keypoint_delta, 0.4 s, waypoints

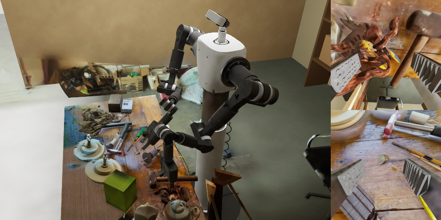R -132 1236 1443, -64 75 -16, -18 5 98, 61. L 17 1196 1120, 2 100 1, -36 -1 93, 80. Camera 1297, 0 56 83, 100 0 0

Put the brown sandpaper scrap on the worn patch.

R468539487497502519503498482 L500500500500500500500500500
